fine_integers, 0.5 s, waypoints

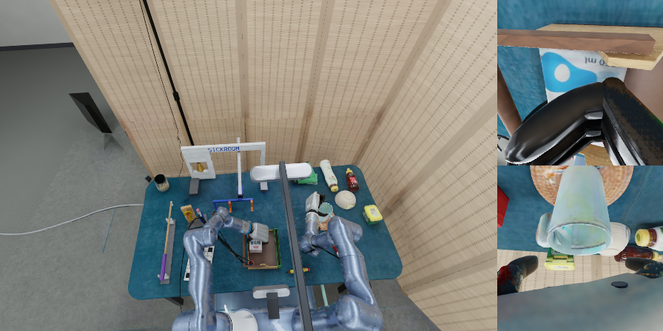R 507 -318 149, 10 -67 -74, 99 16 -1, 88, tips -10 75 135, -22 149 146, -25 79 89, -39 79 74, -58 82 68. L 378 42 44, -25 27 -93, -4 -96 -27, 64, tips 6 85 132, 23 139 146, 24 77 86, 39 75 74, 56 75 66. Camera -57 62 1249, 62 -1 -79, -5 -100 -3
50657,-31800,14927,16253,19085,-6396,8830,-1021,7483,13498,-2156,14886,14555,-2470,7902,8860,-3906,7932,7378,-5751,8223,6790,37766,4199,4396,-28377,37,3725,6353,593,8487,13189,2286,13878,14637,2415,7734,8635,3950,7494,7429,5626,7536,6579

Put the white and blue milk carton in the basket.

50698,-31803,14976,16301,19085,-6331,9334,-1009,7612,13428,-2172,14732,14579,-2470,7902,8860,-3906,7932,7378,-5751,8223,6790,37766,4199,3596,-28394,25,3711,7638,600,8435,13228,2288,13859,14637,2415,7734,8635,3950,7494,7429,5626,7536,6579
